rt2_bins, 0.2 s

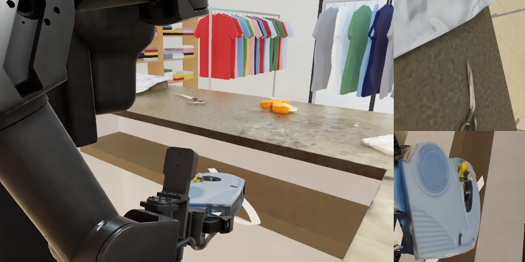R 49 -239 190, 85 33 -41, 36 -93 1, 94. L 267 446 476, 76 -29 -59, -37 -93 -2, 105. Camera -406 -595 554, 74 60 -30, 63 -78 0

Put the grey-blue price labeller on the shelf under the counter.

0 143 134 99 129 126 119 127 128 128 128 128 128 128 0
